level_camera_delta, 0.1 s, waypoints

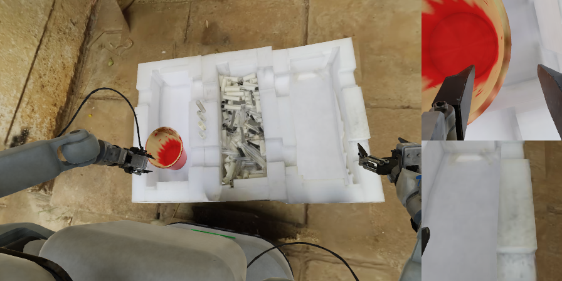R 308 746 170, -6 63 78, 100 -2 9, 101. L -419 867 146, 28 96 -2, -21 4 -98, 45. Camera 1110, -21 95 25, 98 21 0

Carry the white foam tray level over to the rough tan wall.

R501524581494515502500 L512481449499487517531
